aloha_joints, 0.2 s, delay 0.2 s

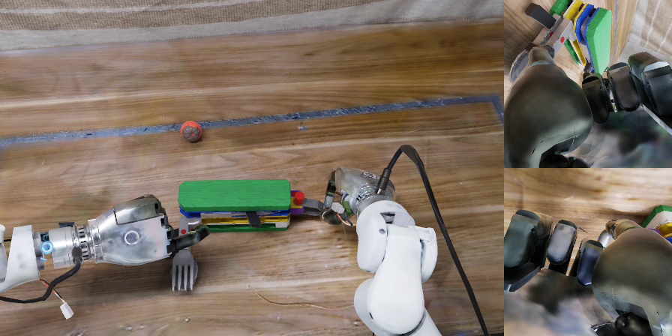R joints -51 -14 -23 -125 -84 -47 57, 505 -160 44, 20 29 -94, -83 55 0, 0, tips -3 -155 237, -5 -159 236, 5 -144 145, 30 -140 147, 46 -147 132. L joints 11 72 68 -101 87 -15 45, 465 97 91, 57 -39 -72, 3 -87 49, 57, tips -52 132 236, -51 201 234, -22 150 141, 1 149 140, 15 160 128. Camera 29 42 881, 57 -9 -82, -15 -99 0
[0.193, 1.254, 1.194, -1.770, 1.524, -0.261, 0.782, 0.60, -0.052, 0.132, 0.236, -0.051, 0.201, 0.234, -0.022, 0.150, 0.141, 0.001, 0.149, 0.140, 0.015, 0.160, 0.128, -0.889, -0.246, -0.397, -2.188, -1.467, -0.820, 1.000, 0.00, -0.003, -0.155, 0.237, -0.005, -0.159, 0.236, 0.005, -0.144, 0.145, 0.030, -0.140, 0.147, 0.046, -0.147, 0.132]

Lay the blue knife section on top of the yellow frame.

[0.132, 1.275, 1.197, -1.861, 1.625, -0.367, 0.640, 0.59, -0.052, 0.132, 0.236, -0.051, 0.201, 0.234, -0.022, 0.150, 0.141, 0.001, 0.149, 0.140, 0.015, 0.160, 0.128, -0.889, -0.246, -0.397, -2.188, -1.467, -0.820, 1.000, 0.00, -0.003, -0.154, 0.237, -0.005, -0.159, 0.236, 0.005, -0.144, 0.145, 0.030, -0.140, 0.147, 0.046, -0.147, 0.132]
